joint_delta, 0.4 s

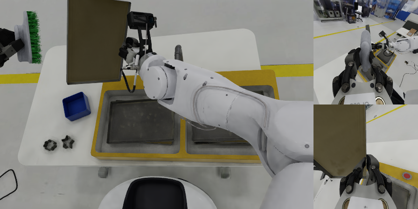R joints -22 -61 -8 -76 27 6 -11, 614 6 306, 75 60 -28, 37 -73 -58, 2. L joints 76 -32 -77 -104 12 -25 -23, 513 221 474, 67 -74 -13, -71 -68 19, 22. Camera 145 -211 867, 42 17 -89, 4 -98 -17

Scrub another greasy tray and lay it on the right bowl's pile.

R435479507507457521315498 L645485495340839680662478
